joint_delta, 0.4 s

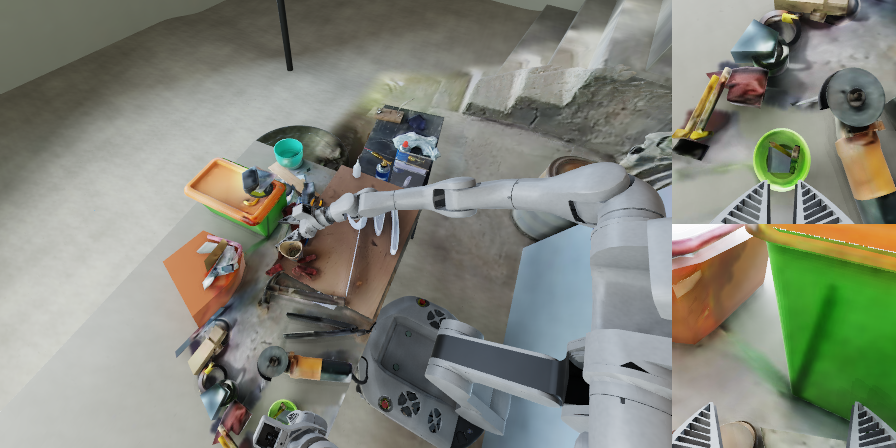R joints -4 -15 -56 -38 41 -12 10, 790 -66 37, 73 38 -57, 48 -88 3, 95. L joints 103 84 -56 -114 -143 61 60, 405 419 220, 34 4 -94, 11 -99 0, 18. Camera 338 315 1007, 25 -46 -85, -88 -47 0

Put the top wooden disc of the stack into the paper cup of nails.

R500508494511494509501502 L500500500500500500500501
